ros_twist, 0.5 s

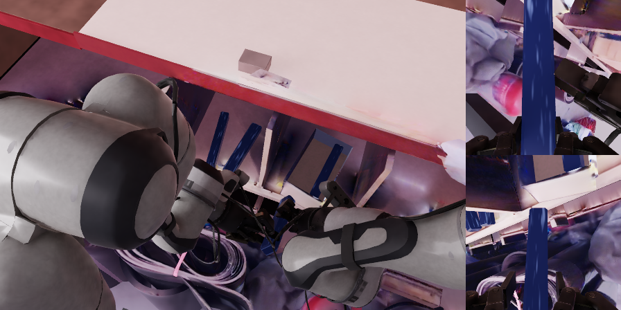R 401 34 141, 23 45 -86, -30 -81 -50, 49. L 340 63 149, 3 -79 -62, 31 -58 75, 39. Camera 43 58 1047, 48 16 -86, 33 -95 0

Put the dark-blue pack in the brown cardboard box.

right_twist: {linear: {x: 0.001, y: 0.000, z: -0.001}, angular: {x: 0.00, y: 0.01, z: 0.00}}
right_gripper: {position: 0.010}
left_twist: {linear: {x: -0.001, y: -0.001, z: 0.000}, angular: {x: 0.00, y: 0.00, z: 0.00}}
left_gripper: {position: 0.000}
